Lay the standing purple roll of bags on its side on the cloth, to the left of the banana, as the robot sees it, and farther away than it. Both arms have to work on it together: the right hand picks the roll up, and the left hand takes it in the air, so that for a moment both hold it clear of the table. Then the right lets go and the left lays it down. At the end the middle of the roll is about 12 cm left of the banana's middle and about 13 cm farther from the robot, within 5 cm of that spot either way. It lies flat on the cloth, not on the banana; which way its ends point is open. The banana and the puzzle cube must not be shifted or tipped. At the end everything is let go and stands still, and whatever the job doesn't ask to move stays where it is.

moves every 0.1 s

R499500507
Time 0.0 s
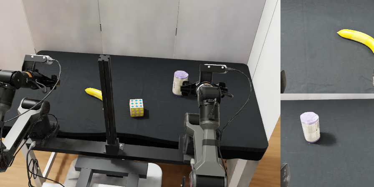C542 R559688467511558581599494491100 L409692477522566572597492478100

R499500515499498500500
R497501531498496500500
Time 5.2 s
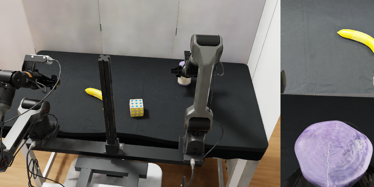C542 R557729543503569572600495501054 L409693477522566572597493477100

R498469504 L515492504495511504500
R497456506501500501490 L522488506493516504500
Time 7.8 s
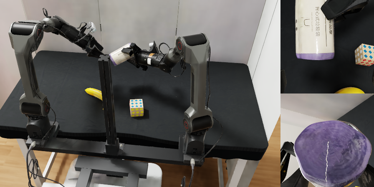C542 R483700539420523555538590519054 L461697530578562497517474405100

R496504495 L502498503
R498502497 L501498502
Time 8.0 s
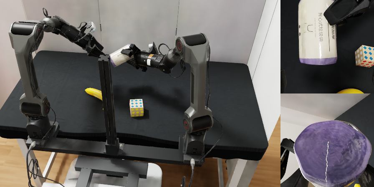C542 R482701538419523554538591518054 L461697531579561497517474405100

hold
hold
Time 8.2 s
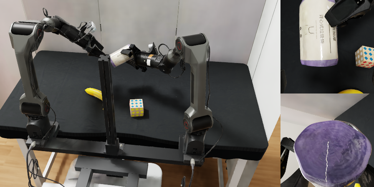C542 R482701538419523554538591518054 L461696531579561497517474405100

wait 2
L506505504500500499500
L513510508501499498500
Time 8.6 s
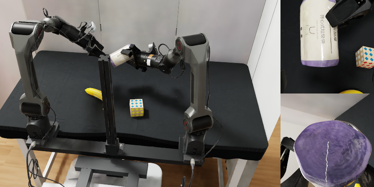C542 R482701538419523554538591518054 L461697532579561498517474405100

L523517511501498497500
L530521512502498496500
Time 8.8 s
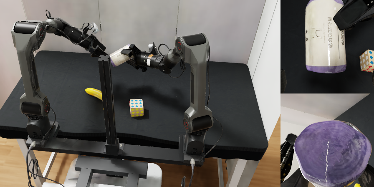C542 R482701538419523554538591518054 L465700534581559499518474405100

L532522508501499497500
L531521505
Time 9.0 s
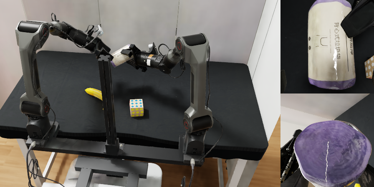C542 R482701538419523554538591518054 L469702536582558501519475405100

L525517502
L522513500
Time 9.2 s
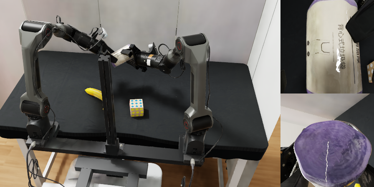C542 R482701538419523554538591518054 L474707537582558500519474405100

L516508500
L512506499
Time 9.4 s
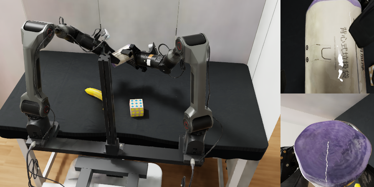C542 R482701538419523554538591518054 L475708537582558501519474405100

L508503499
L505502498
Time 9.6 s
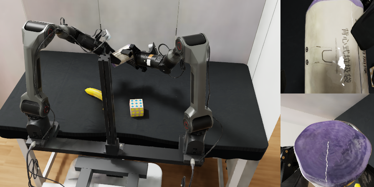C542 R482701538419523554538591518054 L476709537582558501519474405100

L504501498501500500460
L504500498501501500460
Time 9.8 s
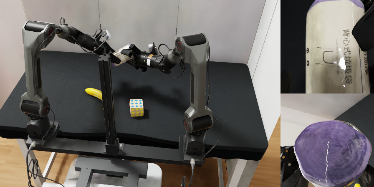C542 R482701538419523554538591518054 L477709537582558501519475405086

L503501497500501500460
R498499499 L501501499500500501460
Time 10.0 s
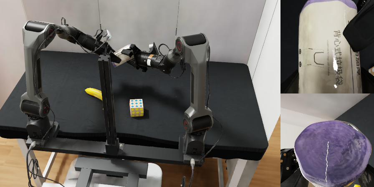C542 R483701538420523555538591518054 L478708536582557500518475405059

R498499499 L500501500500499501460
R498499499 L500501501500499500460
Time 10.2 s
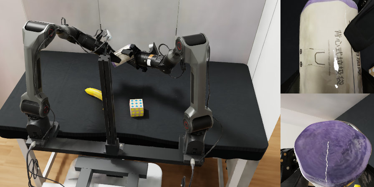C542 R483701538420523555538591518054 L478708536582557500518475405058

R498499499 L500501501500499500460
R498499499 L500501500500500501460
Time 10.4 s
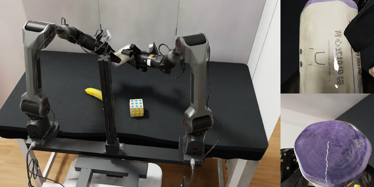C542 R483701538420523555538591518054 L478708536582557500518475405058

R498499499
R498499499
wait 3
R499499499500499501540
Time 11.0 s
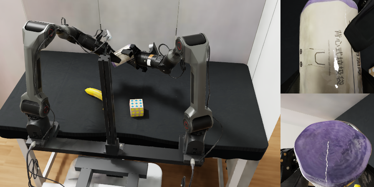C542 R483701538420523555538591518054 L478708536582557500518474405058

R500499499500499500540
R502498499500500500540
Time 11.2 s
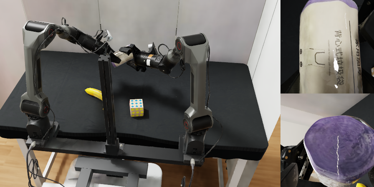C542 R481700537418521553536591519088 L477710537581559501520475405058

R506501499500501499520 L500498498
R515501496499502499505 L501497497
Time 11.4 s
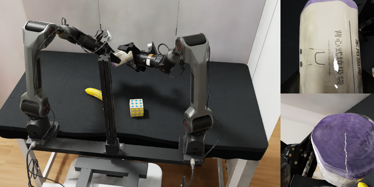C542 R481699536418521553536591520099 L477710537581559502520475405058

R522501492 L501497498
R533501484 L496498500500499499490
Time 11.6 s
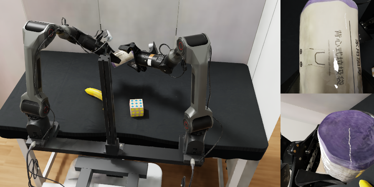C542 R483698534417520553535591521100 L477710537581559501520475405058

R543501480498502498500 L490500503500496501490
R552499474498503498500 L477505508500490504490
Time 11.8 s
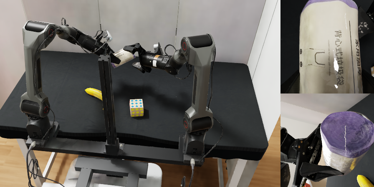C542 R489696530417520553535591521100 L476710537580560502521475405058

R556497469498502499500 L464508514501484507490
R550498472498502499500 L445515521502478511490
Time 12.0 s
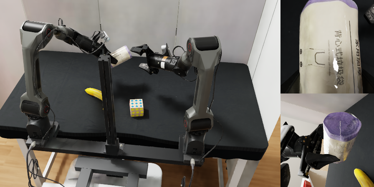C542 R497694525417520553535591521100 L471712538578562508529476407058

R542500476498502499500 L432520523503474514490
R531503484498502498500 L424526520503473516490
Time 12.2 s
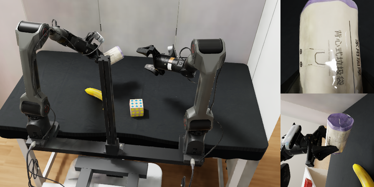C542 R503693521417519552535591521100 L460715542571568519543480412058

R524504489498503499500 L422529517503474517490
R516506495497503499500 L424535512502479518490
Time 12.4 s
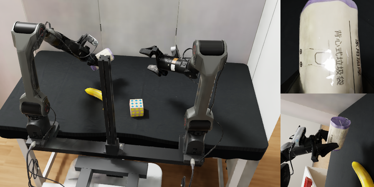C542 R505692519417519552535591522100 L447720544561574529557485419058

R511506499497503499500 L426539508501484519490
R509507501497503499500 L438542503500492517490
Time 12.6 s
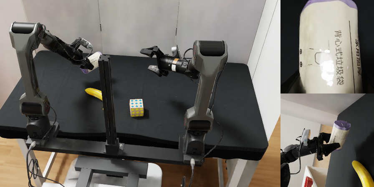C542 R506692519417519552535591521100 L436726545551579533565490424058

R508507502498503499500 L449544500499498515490
R508507502498503498500 L465542498498504512490
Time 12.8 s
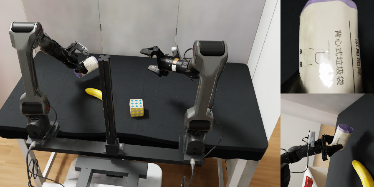C542 R506692519417519552534591521100 L430731545547582534566493425058

R508507502498503498500 L475538497498507510490
R507507502498503499500 L484530497498507507490
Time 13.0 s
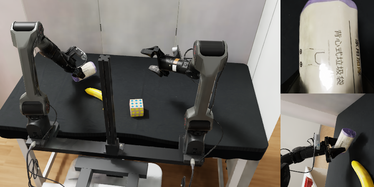C542 R507692519417520553535591521100 L426739544543585529563495422058

R505506502498502499500 L489524498499507505490
R503504501 L492516501500505503490
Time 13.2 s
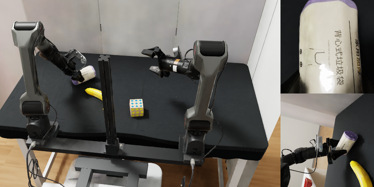C542 R507693519418520553535591519100 L425743543543586526560495420058

R502503501 L493511502500504503490
R501502501 L495506503
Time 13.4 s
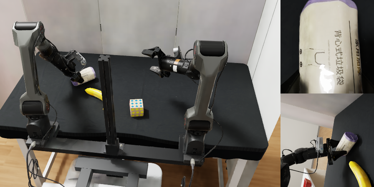C542 R508693519418521554536591519100 L424744543543587526558496419058

L495505502
L495504500500500501533
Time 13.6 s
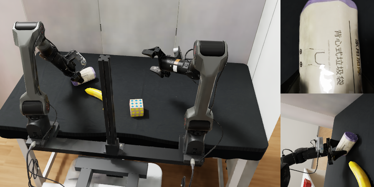C542 R508694519418521554536591519100 L424744544543587526558496418060

L496503500500500501533
L496502500500500501527
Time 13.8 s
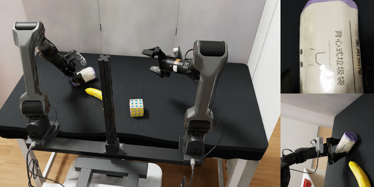C542 R508694519418521554536591519100 L424744544543587526558496418085

L496502500500500501507
L496502500
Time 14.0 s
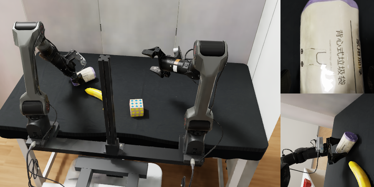C542 R508694519418521554536591519100 L424744544542587526558496418089

L497502500
L497502500
L498502499
L498502500
L498501500
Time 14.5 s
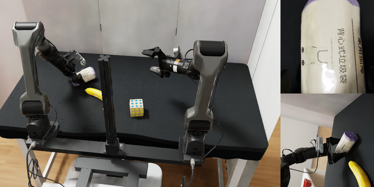C542 R508694519418521554536591519100 L424744544542587526558496418089

L499501500
L497494498
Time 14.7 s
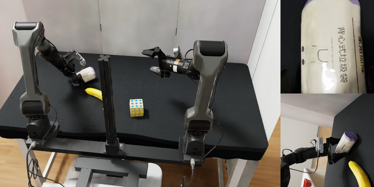C542 R508694519418521554536591519100 L423744544542587526558496418089

L495486497
L491470494
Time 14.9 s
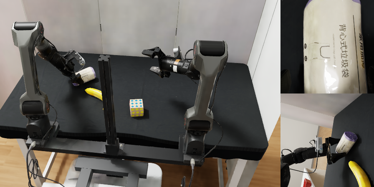C542 R508694519418521554536591519100 L422742544541587526557498418089

L489455490
L489447487
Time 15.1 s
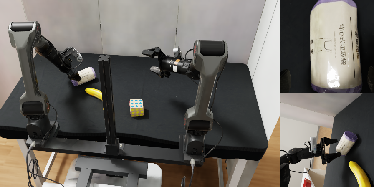C542 R508694519418521554536591519100 L420738543541587527557498418089

L488446486
L491455488
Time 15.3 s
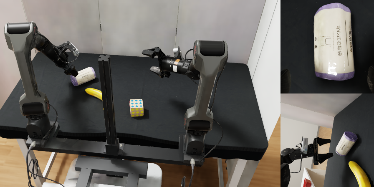C542 R508694519418521554536591519100 L417727541541587527557498418089

L493465490
L496477493
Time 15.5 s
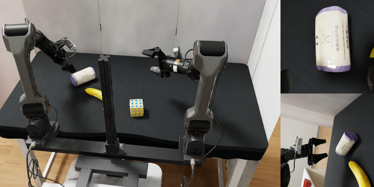C542 R508694519418521554536591519100 L416722540541587526557498418089

L498484494
L500490496
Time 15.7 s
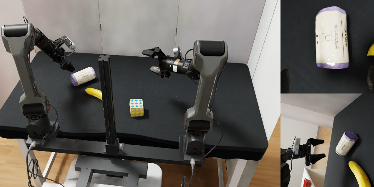C542 R508694519418521554536591519100 L415720539541587526557497418089

L502493498
L502495499
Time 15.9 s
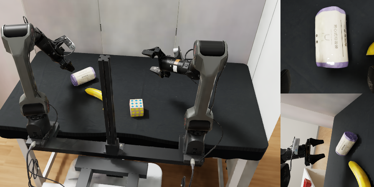C542 R508694519418521554536591519100 L415720539541587526557497418089

L502495499
L502496498
L502496498
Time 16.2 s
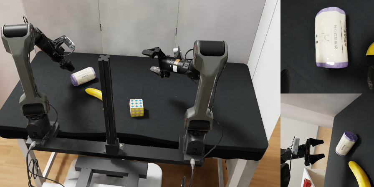C542 R508694519418521554536591519100 L415720539541587526557497418089

L502496499
L501498499
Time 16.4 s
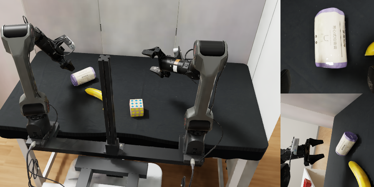C542 R508694519418521554536591519100 L416719539542587526557497418089

hold
hold
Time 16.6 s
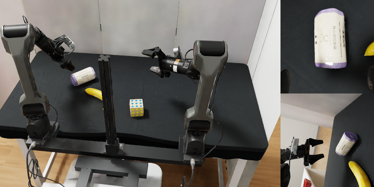C542 R508694519418521554536591519100 L416719539542587526557497418089

hold
hold
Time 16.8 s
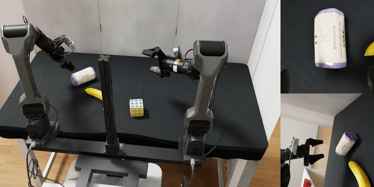C542 R508694519418521554536591519100 L416719539542587526557497418089

hold
hold
